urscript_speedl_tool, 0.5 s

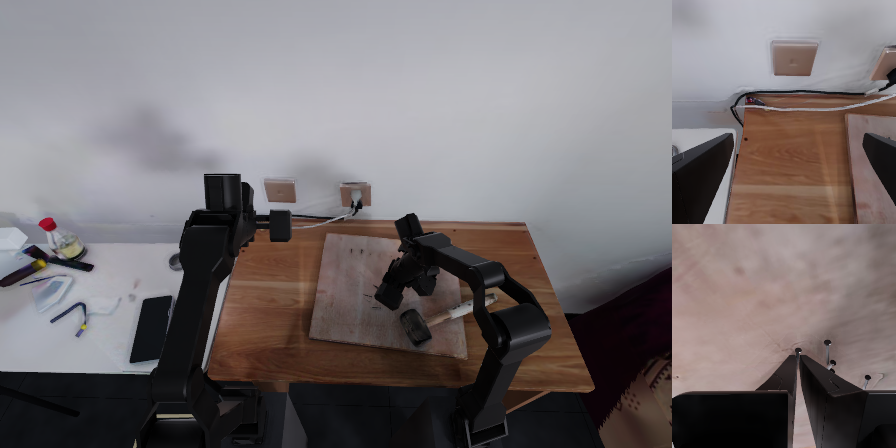R 140 810 458, -30 94 18, -48 1 -88, 1. L -179 562 470, 2 66 75, 100 0 -2, 86. Camera 838, 0 77 63, 100 0 0

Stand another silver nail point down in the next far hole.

speedl(in_tool([-0.052, -0.022, -0.059, 0.32, -0.07, -0.99]), a=5) # right
rq_move(255) # right
speedl(in_tool([0.000, 0.000, 0.000, 0.00, 0.00, 0.00]), a=5) # left
rq_move(0) # left
